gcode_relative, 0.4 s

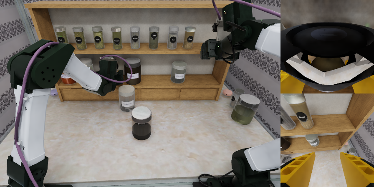R 356 -296 302, 84 -11 -54, -13 -99 1, 58. L 516 140 140, 96 12 -25, 12 -99 0, 80. Camera -229 12 530, 82 -3 -57, -4 -100 0

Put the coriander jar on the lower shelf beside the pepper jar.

T1 G91 G1 X0.0 Y0.0 Z0.0 A0.0 B0.0 C0.0 S58.5
T2 G91 G1 X0.7 Y-0.8 Z2.0 A-0.2 B-0.2 C-0.1 S93.0
